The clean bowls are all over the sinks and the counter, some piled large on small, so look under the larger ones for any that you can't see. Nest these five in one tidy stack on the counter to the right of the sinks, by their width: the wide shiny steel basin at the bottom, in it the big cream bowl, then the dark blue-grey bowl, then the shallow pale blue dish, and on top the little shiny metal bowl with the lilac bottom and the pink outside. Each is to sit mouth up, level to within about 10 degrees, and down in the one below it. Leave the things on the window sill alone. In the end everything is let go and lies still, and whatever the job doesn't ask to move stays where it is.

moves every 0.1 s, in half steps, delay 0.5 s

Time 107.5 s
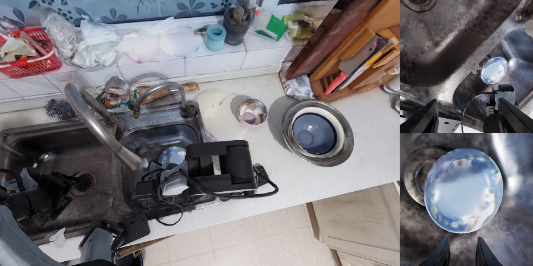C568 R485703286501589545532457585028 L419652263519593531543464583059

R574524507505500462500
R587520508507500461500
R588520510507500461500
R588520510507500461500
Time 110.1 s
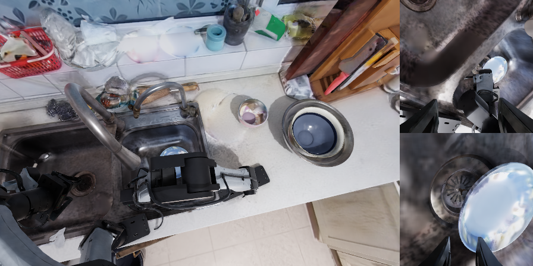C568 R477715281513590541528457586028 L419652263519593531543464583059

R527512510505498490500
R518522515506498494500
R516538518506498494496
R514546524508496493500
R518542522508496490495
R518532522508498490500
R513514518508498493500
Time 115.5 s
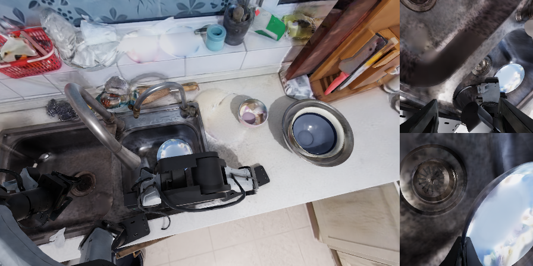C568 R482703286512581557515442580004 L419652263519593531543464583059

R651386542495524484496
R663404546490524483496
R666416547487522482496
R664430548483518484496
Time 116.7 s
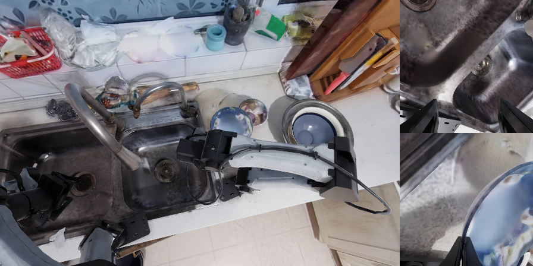C568 R529658303525583549532445577004 L419652263519593531543464583059

R563452546514500508496
R565448550518498506496
R569444552524496504496
R581444556526496501496
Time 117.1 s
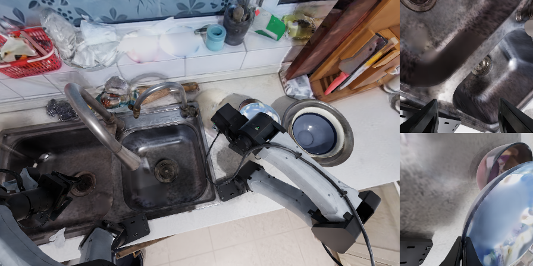C568 R550653308533586538547450573004 L419652263519593531543464583059

R594446563528496497496
R618452564529498494496
R639458568528498492496
R645472558527500491496
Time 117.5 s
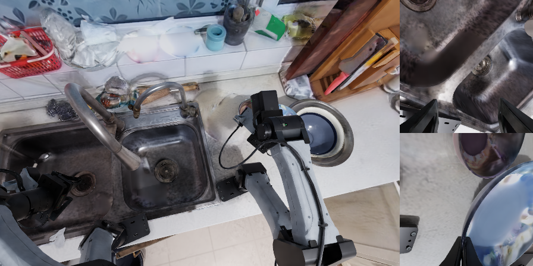C568 R565650309537588530558453567004 L419652263519593531543464583059

R643480551528500488496
R612500542526498484496
R586512534525498483496
R547518532521496485496
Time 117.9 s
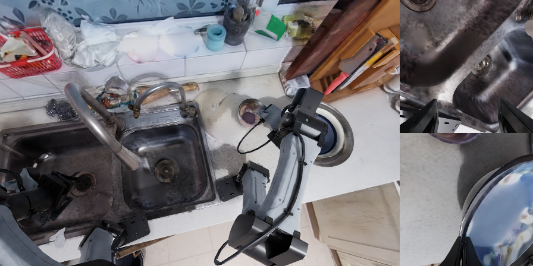C568 R584649309538590523570456557004 L419652263519593531543464583059

R519526528518494491496
R513504529518494491496
R518484534521494488496
R523472535522496487496
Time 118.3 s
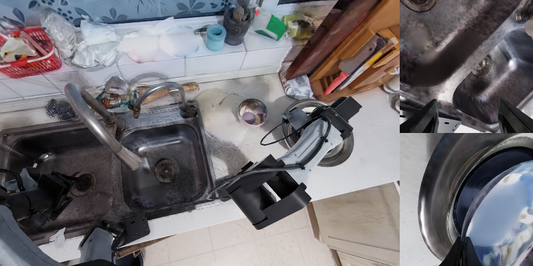C568 R602656308536592517577460550004 L419652263519593531543464583059

R521474534521496488496
R520474533519496489496
R519474531519494489496
R517474532519494489496
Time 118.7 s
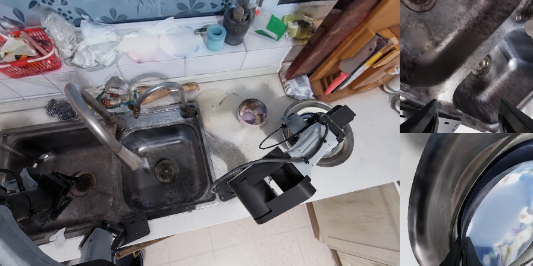C568 R603663307534592517578462550004 L419652263519593531543464583059

R517474532519494489496
R517474532518496487496
R517474532518496487496
R517474532518496487496
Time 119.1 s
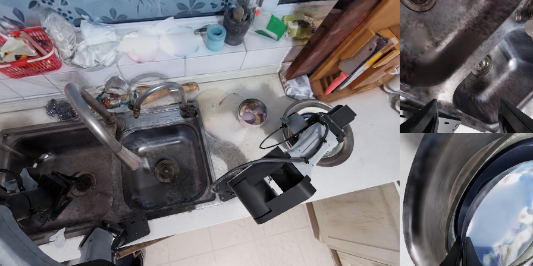C568 R603663307535592517578461550004 L419652263519593531543464583059

R519474531518496487496
R519474531518496487496
R517476527517496490496
R516476526517496490496
R513478525515496491496
R513478525515496491496
R513478525515496491496
R513478525515496491496
R513478525514496489496
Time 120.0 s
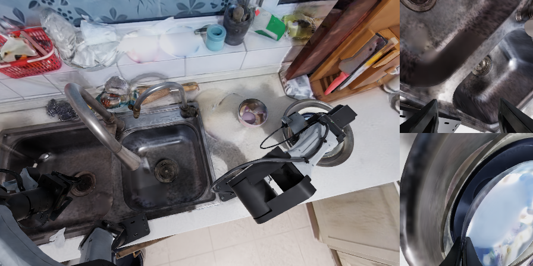C568 R604662308536591518577460549004 L419652263519593531543464583059

R512478523514496489496
R512478523514496489496
R513478522513496490496
R514476524514496489496
R514476524514496489496
R522472536521494488496
R529470548527490483496
R530480550528488485496
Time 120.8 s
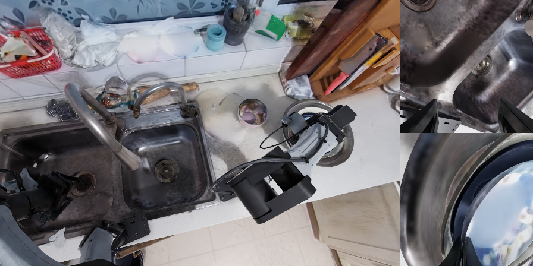C568 R604663308536591519577460549004 L419652263519593531543464583059

R530490545527488486496
R523496535522490489496
R520496530518492491496
R519484528516492492514
R520474530513494494511
R504484519499494514516
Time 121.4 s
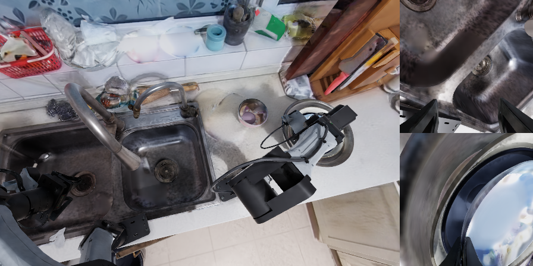C568 R605663311537590524575456549004 L419652263519593531543464583059

R488496507487496536507
R478500502472496559512
R468504494463498574508
R471502494460498578509
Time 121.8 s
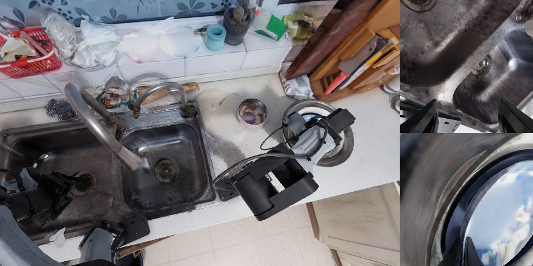C568 R606665311536589527575455549011 L419652263519593531543464583059

R471498494460498578505
R476480498475500552500
R483462503491500528500
R487444506503500512500
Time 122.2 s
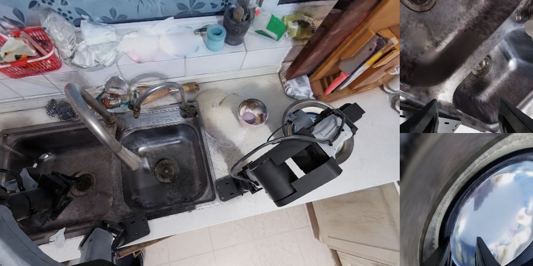C568 R607666312523595519580470552025 L419652263519593531543464583059

R490436506504500511500
R478424518508490505500
R465416531512482500500
R416442543516464495500
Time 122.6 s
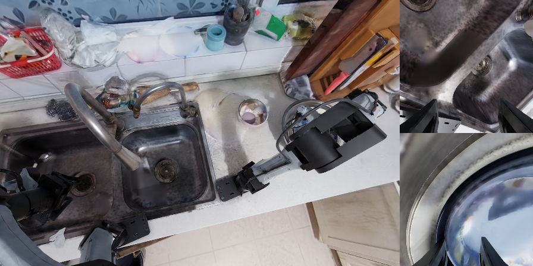C568 R607667312488599496583512554034 L419652263519593531543464583059

R379462555520450490500
R346480546518442491500
R342492540516442492500
R353496535516444492500
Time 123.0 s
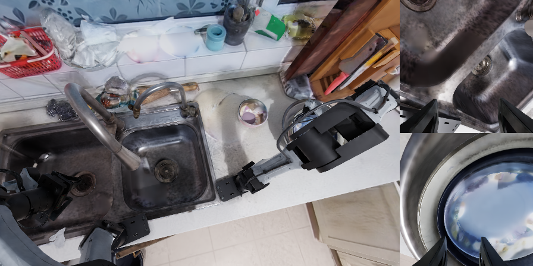C568 R609659314489599497583511554034 L419652263519593531543464583059

R360500531517446490500
R378500529517452490500
R391500528517456490500
R423516523515468493500
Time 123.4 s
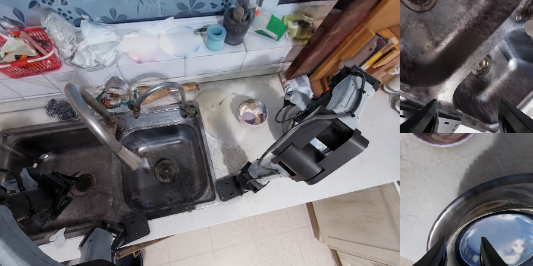C568 R591653322497600501565501576034 L419652263519593531543464583059

R445532517511478496500
R470540504503490501500
R486538497498498501500
R492522498
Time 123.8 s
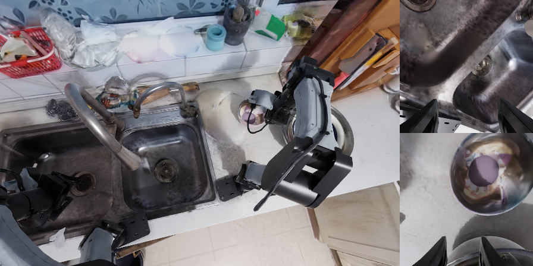C568 R570653326500600507538493592034 L419652263519593531543464583059

R492514498
R493506500
R493504500
R492504498
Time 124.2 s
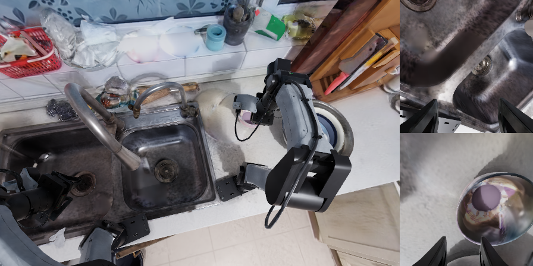C568 R560658328502599510521489597034 L419652263519593531543464583059

R492504495
R492504495
R492504495
R492504495
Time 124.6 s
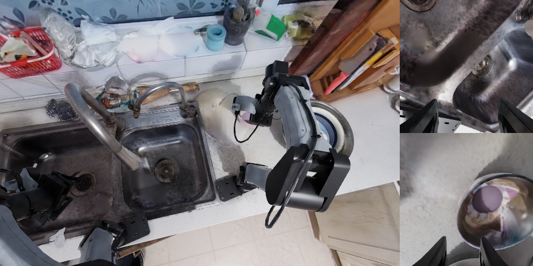C568 R560660328503599511521489597034 L419652263519593531543464583059

R492504495
R492504495
R492502498
R493500500
R495500499
R496500500
R496500500
R496500500
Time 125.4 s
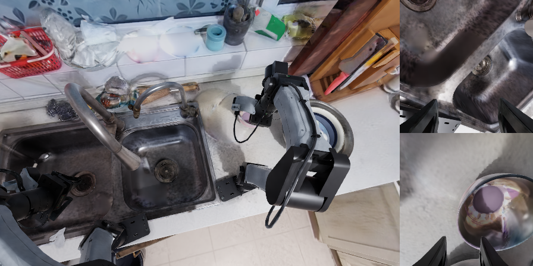C568 R560660328503599510522489597034 L419652263519593531543464583059

R495500499
R496500500
R496500500
R496500500
R495500499
R496500500
R496500500
R496500500
R500514507504498502500
R503528517508498502500
R507556515505498501500
R507574515
R506570506498498501493
R503556498496498500494
R503528505
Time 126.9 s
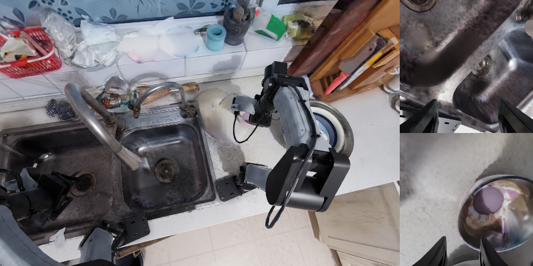C568 R559661328503599511522489597034 L419652263519593531543464583059

R504510507
R502500508504498500471
R503500505503498501471
R504500502503498501489
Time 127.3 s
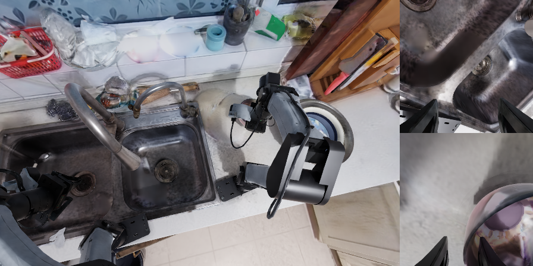C568 R559673327502600507522493597030 L419652263519593531543464583059

R502500499500496500494
R502500499500496500494
R502500499500496500494
R501474495
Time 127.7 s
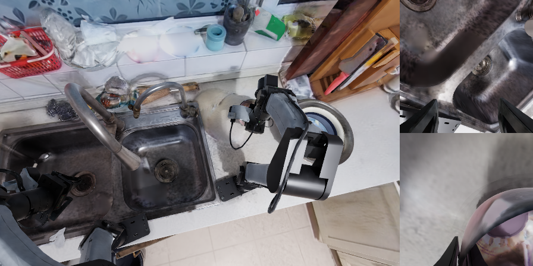C568 R559675327502600507522493597011 L419652263519593531543464583059

R503446489496498500494
R506412482496502500494
R515384486500506500494
R535364484507520500494
R552358473510532501494
R576368468510538501494
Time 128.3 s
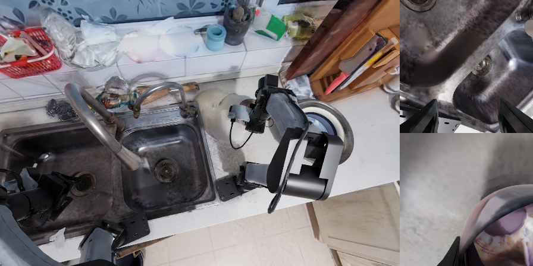C568 R559675327502600506522493597007 L419652263519593531543464583059

R590380467509536499494
R614416461506540499494
R631444458506540499494
R645480462505544497494
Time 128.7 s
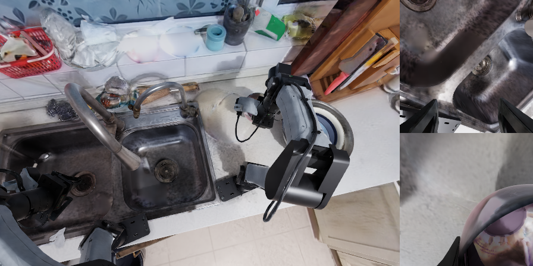C568 R563659326502600507529493596007 L419652263519593531543464583059

R650498470506544494494
R630520480506536491494
R616536484505530490494
R580546494505516490494
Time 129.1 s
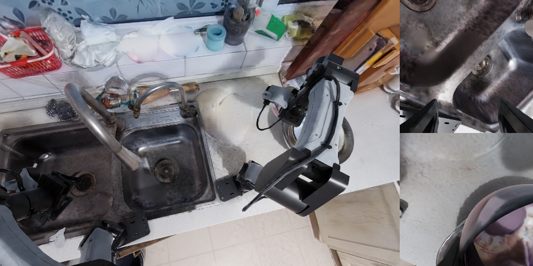C568 R581642321506599512554487583007 L419652263519593531543464583059

R550556498503508493494
R520552498501500497494
R507542496499498498494
R509520499
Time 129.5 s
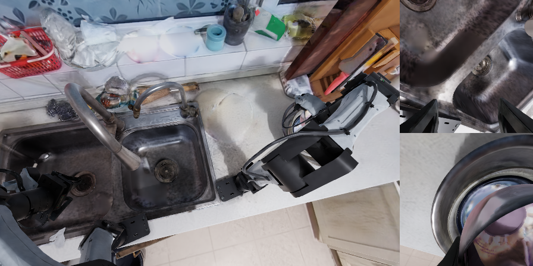C568 R602646313506600507575491565007 L419652263519593531543464583059

R513504502503498493494
R515494505503498493494
R513494502503498493494
R513494502503498493494
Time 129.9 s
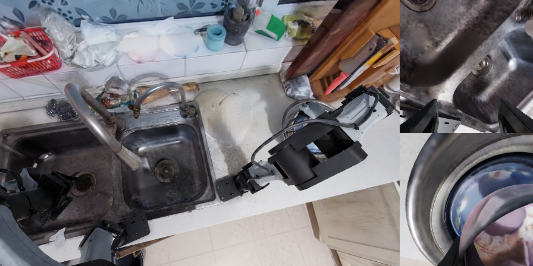C568 R607656311505600506580493560007 L419652263519593531543464583059

R510494501501498495494
R510494501501498495494
R509494499
R510494501501498495494
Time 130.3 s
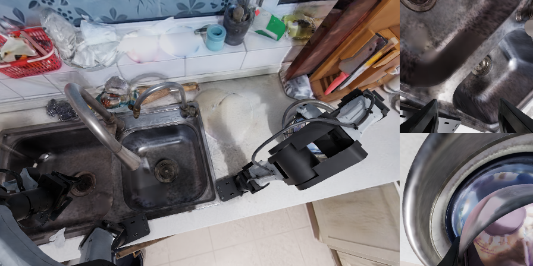C568 R607658311505600505580493560007 L419652263519593531543464583059

R509494499
R509494499
R509494499
R510492501501498495494
R510492501501498495494
R509492499
R509492499
R509492499
R509492499
R509492499
R509492499
R507494500
R505494501
R505494501
R504494500
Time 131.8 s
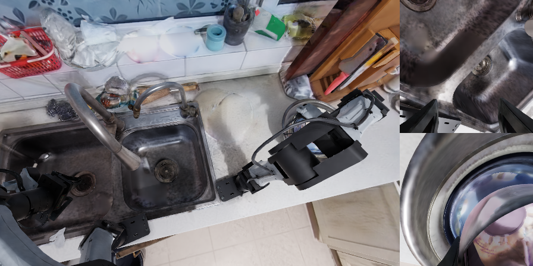C568 R607658311505600506579492561007 L419652263519593531543464583059

R504494500
R505500501502498499494
R508506505504496500494
R507520503505496504494
R505532504505496509494
R498538501503498512494
R494536501501498513494
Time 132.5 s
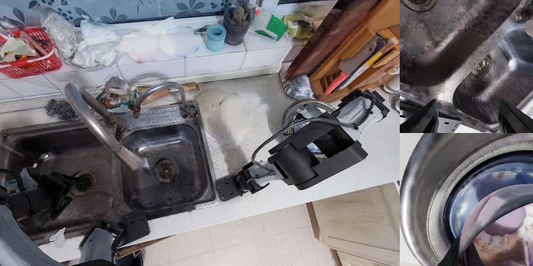C568 R607658311506600506579492561007 L419652263519593531543464583059

R488528500501500513494
R485522498498500513494
R486516499500500512522
R487512501501500509522
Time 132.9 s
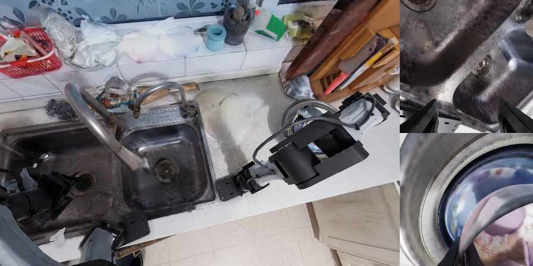C568 R609660311506600507578491562007 L419652263519593531543464583059

R487510501501500509517
R487510501501500509500
R486510499501500509500
R486510499501500509500
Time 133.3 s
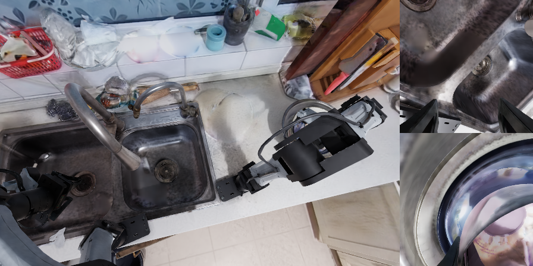C568 R609664310502600506579495562009 L419652263519593531543464583059

R478488495497498511500
R469468488497498514500
R470442485497500514500
R474420488497500511500
